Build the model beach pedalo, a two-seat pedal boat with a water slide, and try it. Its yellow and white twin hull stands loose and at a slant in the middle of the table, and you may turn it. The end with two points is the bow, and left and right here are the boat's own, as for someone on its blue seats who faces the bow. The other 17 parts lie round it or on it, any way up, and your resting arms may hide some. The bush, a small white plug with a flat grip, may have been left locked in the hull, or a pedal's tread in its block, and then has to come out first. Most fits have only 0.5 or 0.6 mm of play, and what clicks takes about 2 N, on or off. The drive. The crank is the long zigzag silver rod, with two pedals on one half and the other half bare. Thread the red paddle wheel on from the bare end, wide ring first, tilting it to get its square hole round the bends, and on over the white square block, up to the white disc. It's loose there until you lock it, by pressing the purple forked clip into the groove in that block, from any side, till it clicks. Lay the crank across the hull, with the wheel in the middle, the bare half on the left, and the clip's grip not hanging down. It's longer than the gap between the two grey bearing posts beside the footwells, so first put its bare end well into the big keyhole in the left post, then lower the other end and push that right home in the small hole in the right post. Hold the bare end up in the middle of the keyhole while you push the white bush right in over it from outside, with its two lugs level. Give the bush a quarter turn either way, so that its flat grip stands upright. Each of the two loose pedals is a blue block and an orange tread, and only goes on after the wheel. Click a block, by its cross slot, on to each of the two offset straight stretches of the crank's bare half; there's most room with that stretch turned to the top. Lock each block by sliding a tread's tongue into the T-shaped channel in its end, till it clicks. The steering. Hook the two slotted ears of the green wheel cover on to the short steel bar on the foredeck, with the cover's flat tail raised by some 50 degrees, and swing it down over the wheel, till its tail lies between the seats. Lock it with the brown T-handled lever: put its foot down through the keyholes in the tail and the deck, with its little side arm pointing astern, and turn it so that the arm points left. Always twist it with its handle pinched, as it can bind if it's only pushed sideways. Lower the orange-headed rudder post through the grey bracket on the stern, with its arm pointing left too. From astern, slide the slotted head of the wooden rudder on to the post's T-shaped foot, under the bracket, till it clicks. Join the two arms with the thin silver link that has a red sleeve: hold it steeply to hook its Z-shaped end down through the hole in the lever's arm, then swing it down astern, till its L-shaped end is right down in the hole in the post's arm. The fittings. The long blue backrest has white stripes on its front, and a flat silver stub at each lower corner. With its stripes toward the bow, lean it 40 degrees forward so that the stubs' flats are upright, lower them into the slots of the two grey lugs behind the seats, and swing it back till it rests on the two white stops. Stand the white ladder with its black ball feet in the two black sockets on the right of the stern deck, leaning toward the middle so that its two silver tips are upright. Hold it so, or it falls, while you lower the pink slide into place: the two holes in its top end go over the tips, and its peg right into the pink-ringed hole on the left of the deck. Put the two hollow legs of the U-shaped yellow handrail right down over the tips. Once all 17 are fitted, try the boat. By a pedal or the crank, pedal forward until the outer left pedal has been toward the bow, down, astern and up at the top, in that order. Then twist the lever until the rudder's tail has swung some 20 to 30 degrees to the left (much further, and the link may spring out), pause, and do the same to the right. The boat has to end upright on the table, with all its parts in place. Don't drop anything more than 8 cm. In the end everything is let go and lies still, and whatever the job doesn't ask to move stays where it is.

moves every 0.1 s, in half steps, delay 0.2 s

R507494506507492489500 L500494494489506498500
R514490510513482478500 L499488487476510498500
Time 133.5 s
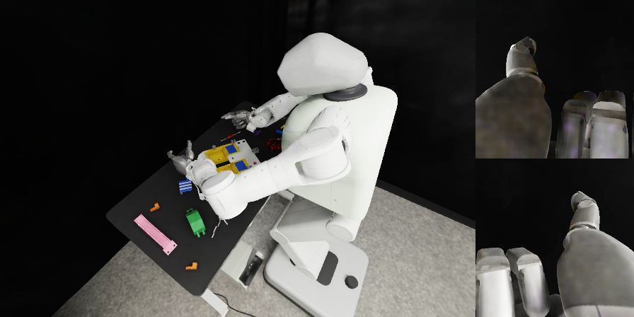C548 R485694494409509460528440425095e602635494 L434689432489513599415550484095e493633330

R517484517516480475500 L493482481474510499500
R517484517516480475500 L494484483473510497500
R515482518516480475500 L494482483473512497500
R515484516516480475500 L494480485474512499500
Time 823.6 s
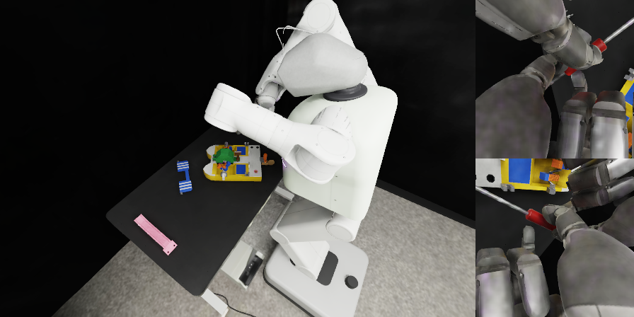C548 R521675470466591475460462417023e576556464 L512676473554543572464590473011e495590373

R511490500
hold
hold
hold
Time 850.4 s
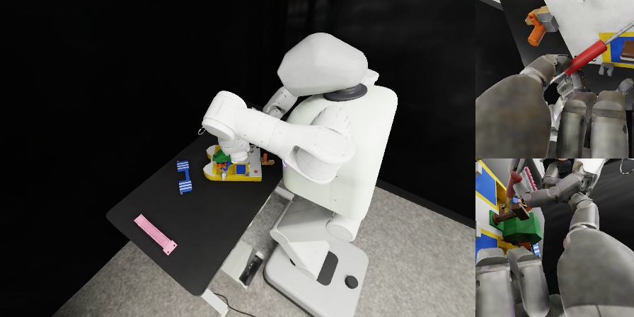C548 R516700460467505406545413480092e596616499 L520704444534592518462497592010e494596373

L512512498494512517493e505502507
L511512496493510515493
L513512495494512517493
L511514496494512517493
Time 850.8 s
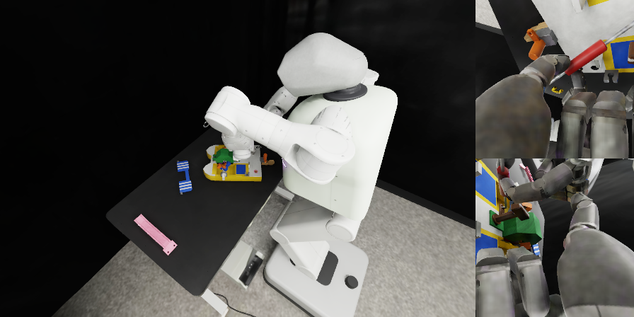C548 R516700460467505406545413480092e596616499 L522707444523597511470497595010e496595376

L511514494494512517493e501508502
L509514495494512517493e493514494
L503508497497504510493
L506508498497504510493
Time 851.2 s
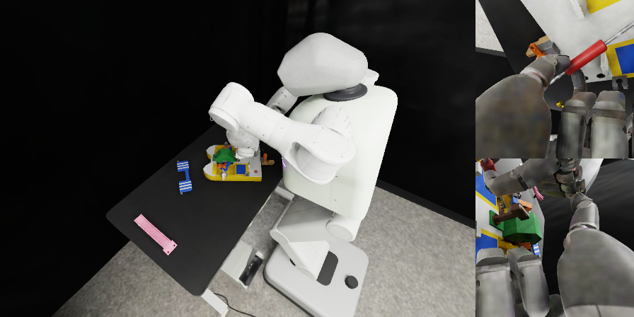C548 R516700460467505406545413480092e596616499 L524709442512599505478498598010e498594379

L507510495496508512493e497512497
L507510495497508510493e489518487
L502510495497506508493
L502510495495506510493
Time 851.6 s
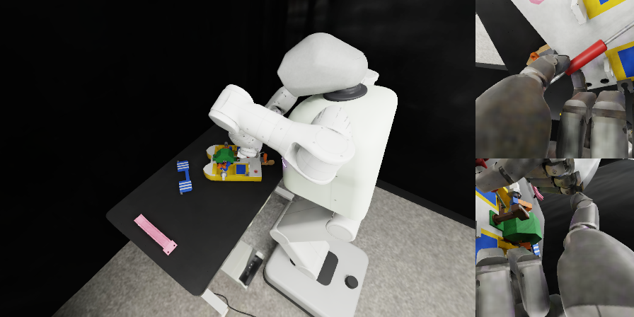C548 R516700460467505406545413480093e596616499 L525712442504600502484498599010e498597379

L503508497497506510493e495514493
L503506497498506507493e488520485
L500508496498504507493
L503506497498504507493
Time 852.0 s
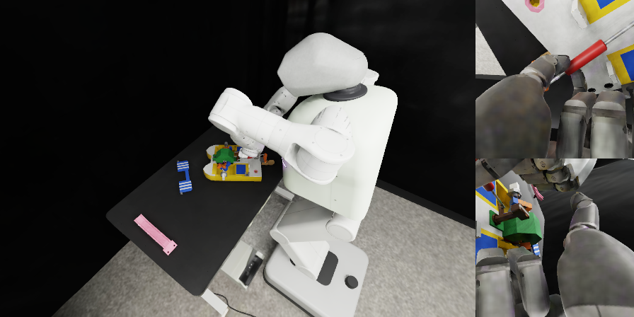C548 R516700460467505406545413480093e596616499 L526713441497600500488500599010e497599379

L503506497498504505493e495514491
L501506497498504505493e490520485
L501506497498502505493
L501504497498502505493
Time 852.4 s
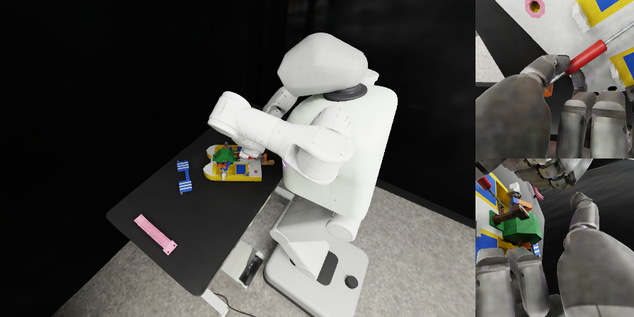C548 R516700460467505406545413480093e596616499 L526715440493600498491501600010e497601378

L501504497498504507493
L501506497498504507493e492518486
L501506497498504505493e488524481
L499506496498502505493
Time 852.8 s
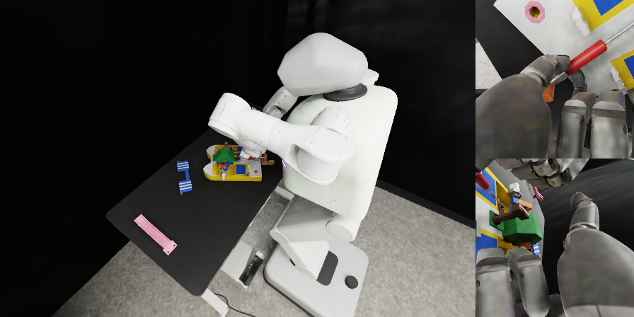C548 R516700460467505406545413480093e596616499 L527715440489599497493502600010e497602378

L501506497498504507493
L501506497498504505493
Le494514489
Le492514486
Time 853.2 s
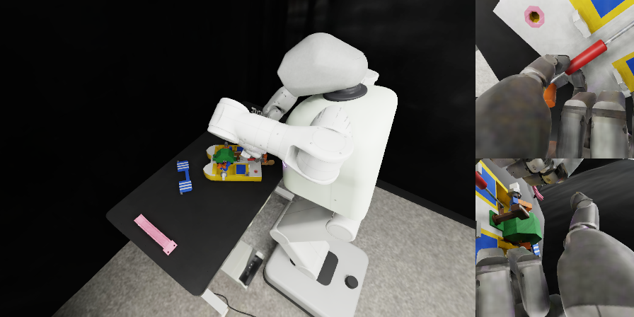C548 R516700460467505406545413480093e596616499 L527717439484599496496504600010e496605377

hold
hold
hold
hold
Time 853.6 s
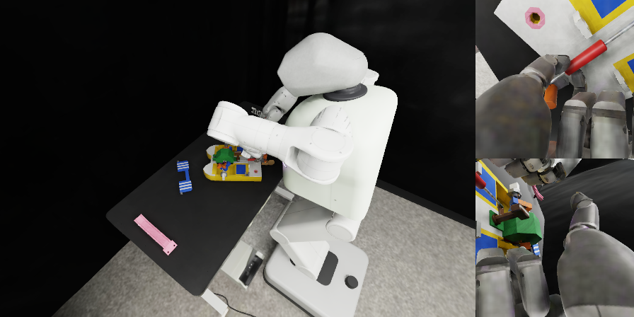C548 R516700460467505406545413480093e597616499 L527717439484599495496504600010e495606375

hold
R507492506496504495500
R515486511493508492500
R518482514494510489500
R518482514494510489500 Le492516484
R514484514495510491500 Le490518480
R516484513494510489500
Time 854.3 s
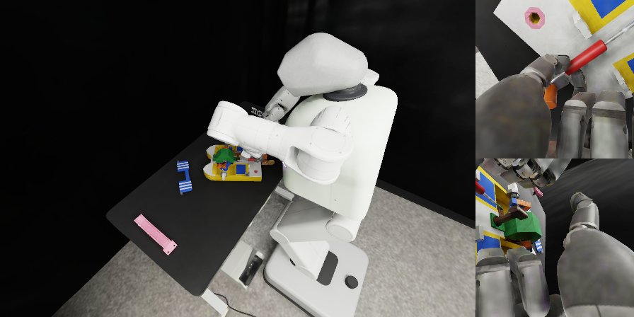C548 R520696462462503408537409481093e602613500 L527717439484599496497504600010e495607375

R518482514492510490500
R519482516492510490500
R518482514494510489500
R513486512495508491500 Le493518481
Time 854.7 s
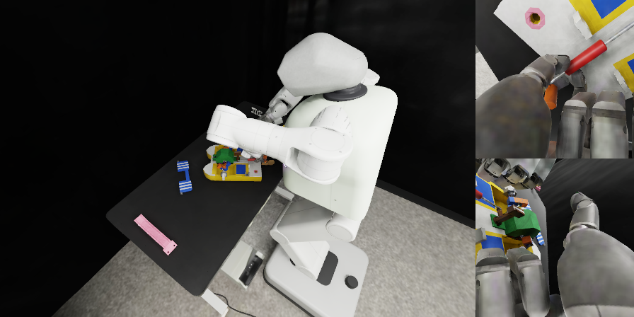C548 R523693465456502410529406484093e608610502 L527717439484599496496504600010e494609373

R513486512494510489500 Le493520481
R519484512491512488500
R520484514491512488500
R518486513493510488500
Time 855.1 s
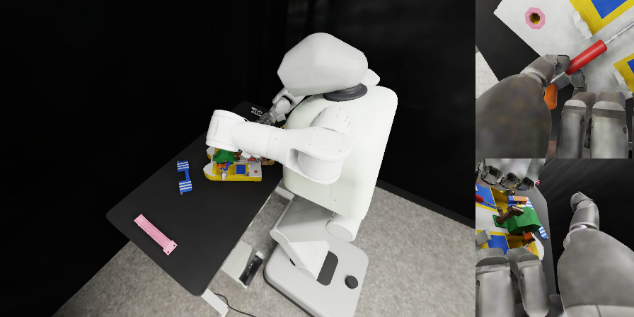C548 R526690467450501413522403486093e613607502 L527717439484599495496504600010e493610371

R518486513492514486500
R519486512490516485500
R519488510490516485500e531486497 Le495514487
R520490507487518482500e533486496 Le495514487
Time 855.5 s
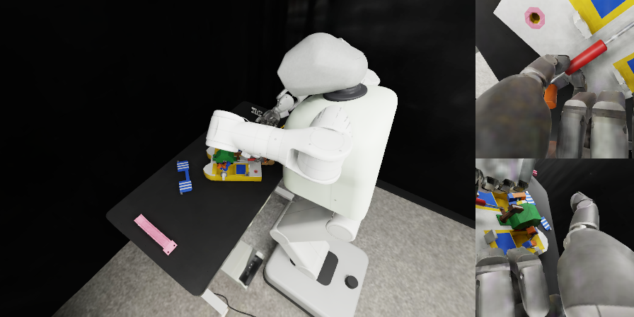C548 R531687470441501419509401492093e622605502 L527717439484599495496504600010e493611371

R522492507485520478500
R522500502484522476500
R521504499484524476500
R520506497484524476500
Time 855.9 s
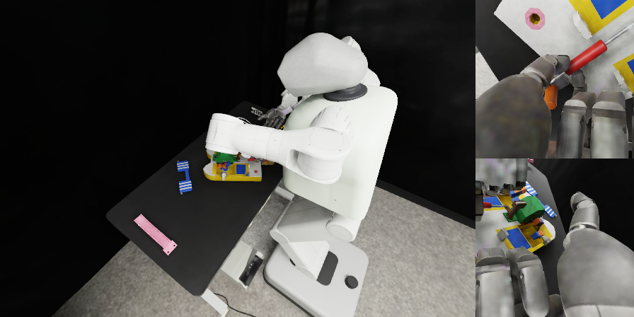C548 R536686470430504428492400502093e630603501 L527717439484599495496504600010e493612370

R518508495484522476500
R517508494483522477500
R517510494483524477500 Le496512491
R518510495484522476500e509494496 Le496512489
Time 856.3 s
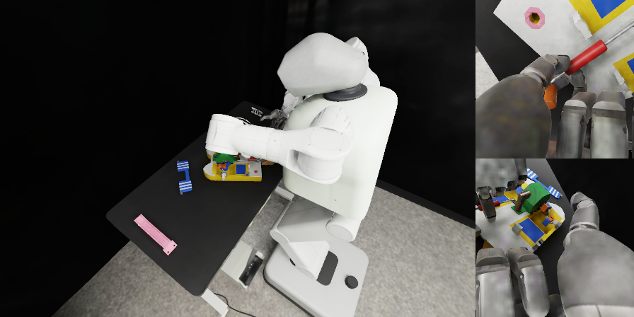C548 R539688470421509439478404515093e635603499 L527717439484599495496504600010e493612369

R519510495484522476500e507492497
R515506494484522476500
R517508494484522476500
R517510494484522476500
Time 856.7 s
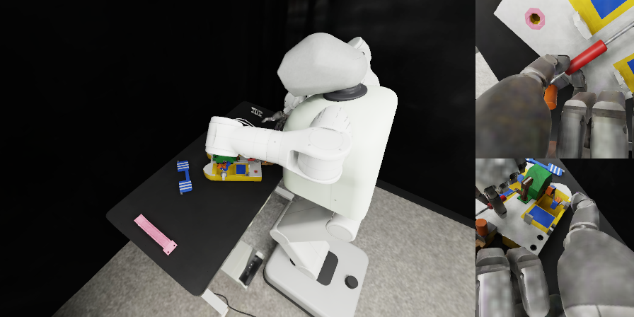C548 R543690468414519453463413533093e638603498 L527717439484599495496504600010e492613368

R517510494484522476500
R516512492484522476500
R514512491484522476500
R513516489484522476500
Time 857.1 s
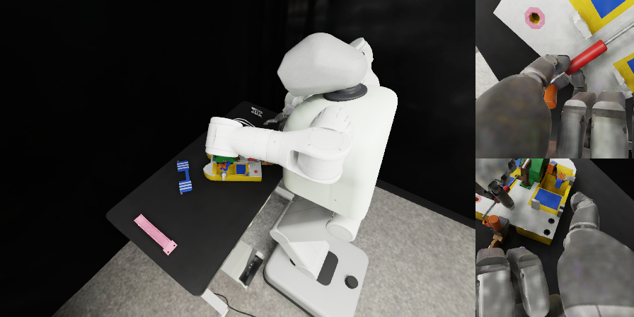C548 R547693467411530465455426550093e639604498 L527717439484599495496504600010e492614368

R512520487485520478500 Le498510490
R507516489491512486500 Le498512490
R502516489493510488500e471490509
R503520486491514486500
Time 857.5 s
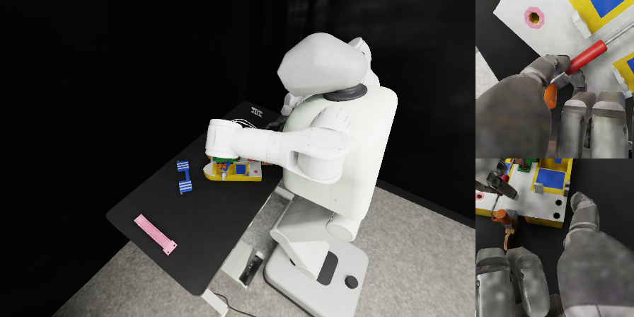C548 R549696465412540474453438563093e636603499 L527717439484599495496504600010e492615367

R503522484491512486500
R502518489494508489500
R499518487495508491500
R499520485494510489500
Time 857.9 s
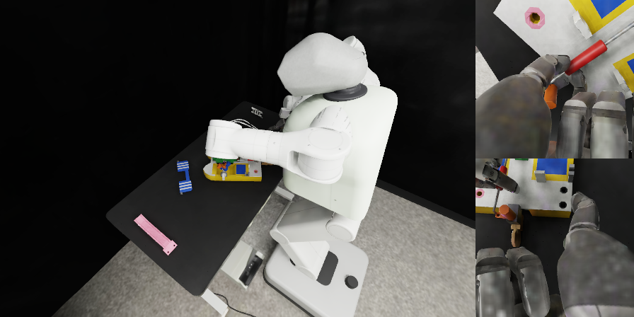C548 R550700462414547479453446570093e630603500 L527717439484599496496504600010e492615367

R500524483493510488500
R500524483491510488500
R499518487495508491500
R498518488495506493500 Le498510490
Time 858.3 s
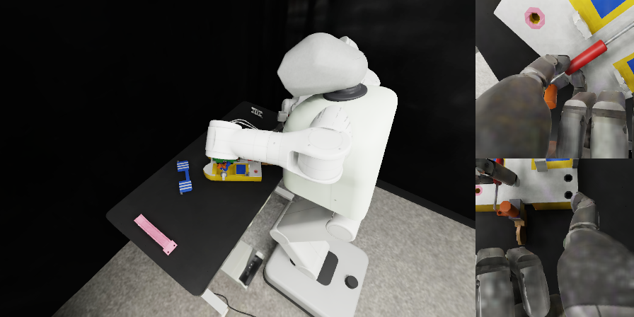C548 R550704459417552482454453576093e625603501 L527717439484599495496504600010e492615367

R496520484495508491500 Le498512490
R498520484495508491500
R499520485495506493500
R499518487495506493500
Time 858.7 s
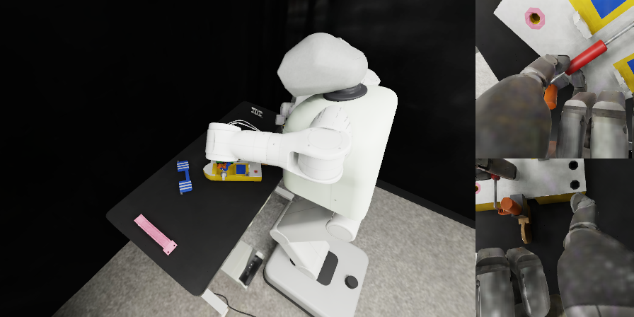C548 R549708456419557485456459580093e619605502 L527717439484599495496504600010e492616366

R498516488495506493500
R499512492496504495500
R499510492497504497500
R497510493496504495500
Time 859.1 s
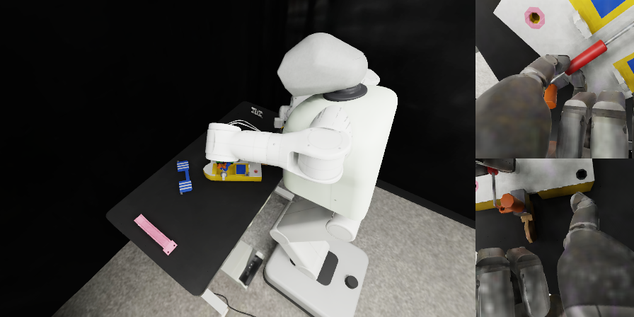C548 R549712454421560486458464583093e615607502 L527717439484599496496504600010e492616366

R497510493498504494500
R499510492499504496500 Le499510492
R499510492499504496500 Le498512490
R498508494
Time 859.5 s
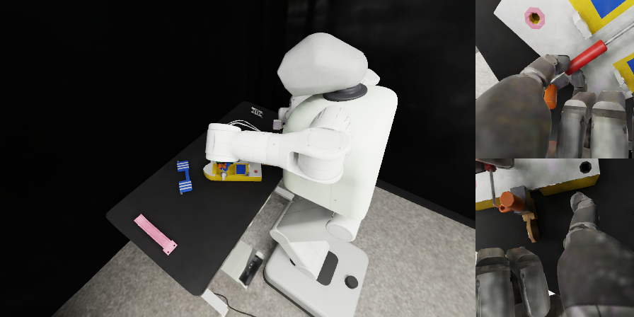C548 R549714452423563487459467585093e612608502 L527717439484599496496504600010e492617365

R498506494497502499500
R499506496497504497500
R499506496
R499506496
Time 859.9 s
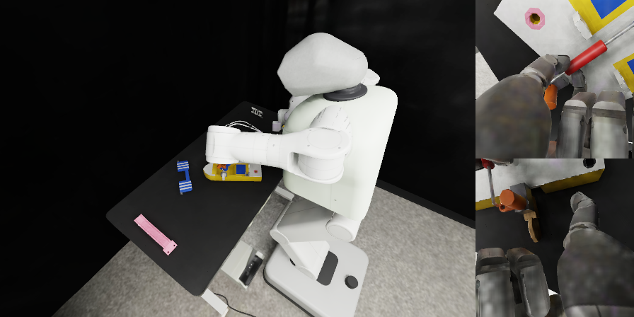C548 R549716451424564488461469587093e610609502 L527717439484599495496504600010e491618364

R499506496499502498500
R499504496499502496500
R499504496497502497500
R499506496
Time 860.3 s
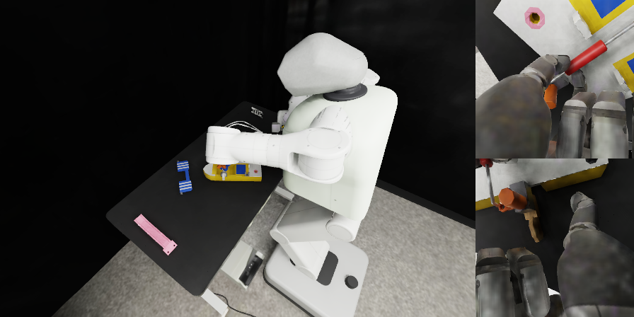C548 R548717450425565489461470587093e609610502 L527717439484599496496504600010e491618364

R500506494499502498500 Le499510492
R498504494499504498500 Le499512492
R499504496
R499506496497502499500
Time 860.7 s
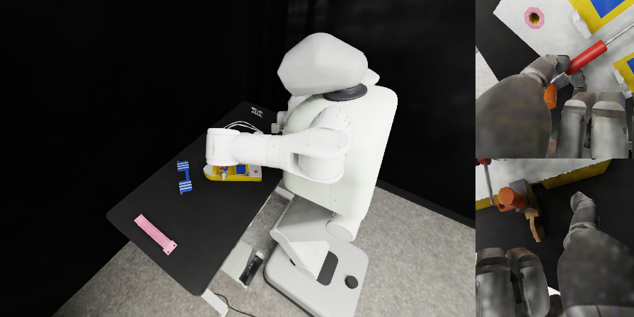C548 R548718449426566489462472588093e607611501 L527717439484599495496504600010e491619363

R499504498e489498498
Re491496499
hold
hold
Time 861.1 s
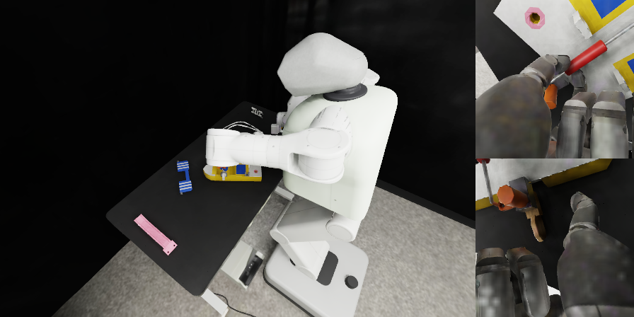C548 R548719449426567489462473589093e606611501 L527717439484599495496504600010e491619363

hold
L502500499506498504493
L502500499513494506493
L501500497507496502493
hold
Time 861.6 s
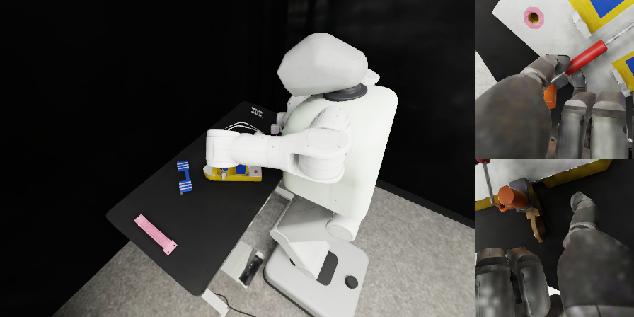C548 R548719449426567489463473589093e606611501 L527717439482598498495501600010e491620363

hold
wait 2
L500504500497500503493
L501506502491500505493
L503506501489500506493
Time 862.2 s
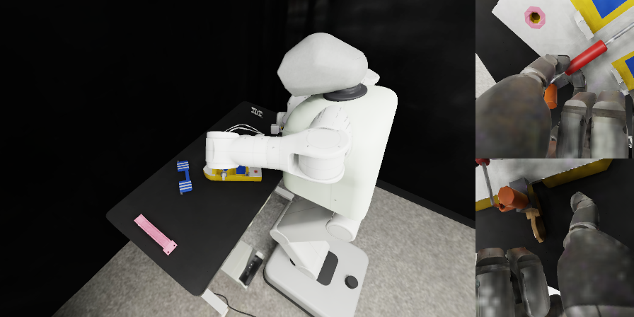C548 R548719449426567489463473589093e606611501 L527717439481598500494499600010e491620362

L503502501495500504493
hold
hold
hold
